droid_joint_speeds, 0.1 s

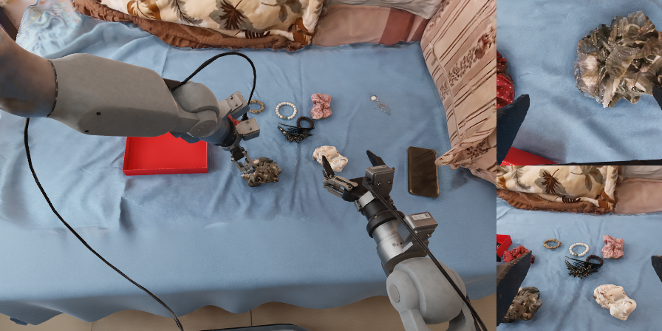R joints -102 77 35 126 13 -11 -4, 417 -222 254, 95 12 -29, 12 -99 0, 100. L joints -25 -71 101 -79 -87 24 7, 509 -17 85, 14 -34 -93, -92 -39 0, 100. Camera 104 29 820, 46 -6 -89, -5 -100 4

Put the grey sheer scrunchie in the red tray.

[0.00, 0.00, 0.00, 0.00, 0.00, 0.00, 0.00, 0.00, 0.03, -0.06, 0.01, 0.02, 0.07, -0.02, 0.04, 0.00]
